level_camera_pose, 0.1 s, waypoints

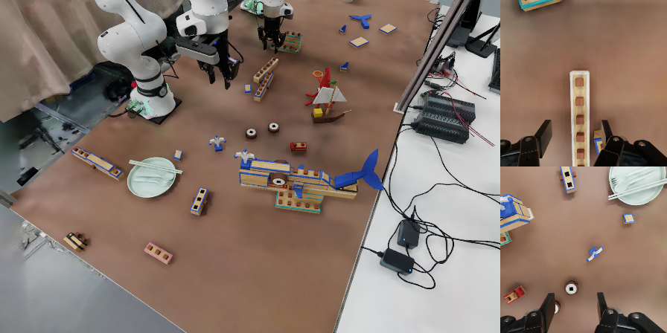R -100 550 703, 0 100 0, -88 0 47, 51. L 95 787 1257, 0 100 0, 83 0 -56, 59. Camera 901, -1 82 57, 100 1 0
R475638426500600500412500547051 L524697564500600500583500444059

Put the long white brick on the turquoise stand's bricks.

L525708566500600500583500445059
